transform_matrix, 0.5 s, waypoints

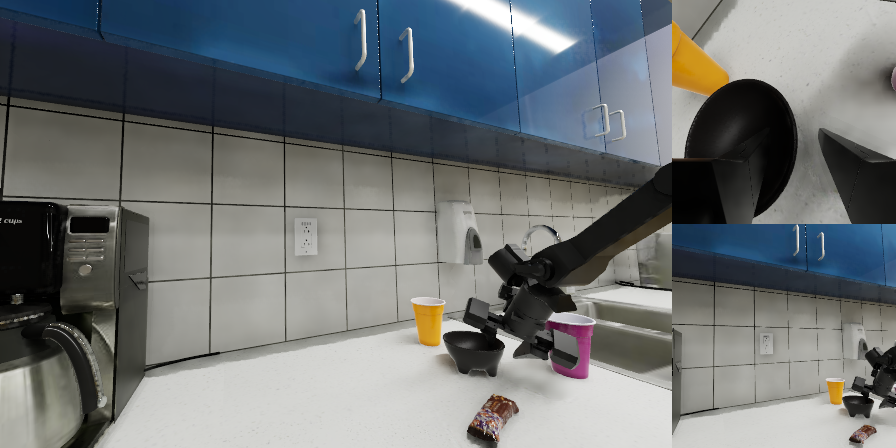R 452 -124 52, 60 -24 -77, -69 -63 -35, 42. Camera 51 407 286, 93 -35 8, -35 -94 -2
matrix: 0.402 -0.694 0.598 0.452 -0.739 -0.632 -0.236 -0.124 0.541 -0.347 -0.766 0.052; gripper: 0.042

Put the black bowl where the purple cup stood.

matrix: 0.401 -0.692 0.600 0.453 -0.738 -0.632 -0.235 -0.124 0.543 -0.349 -0.764 0.053; gripper: 0.000
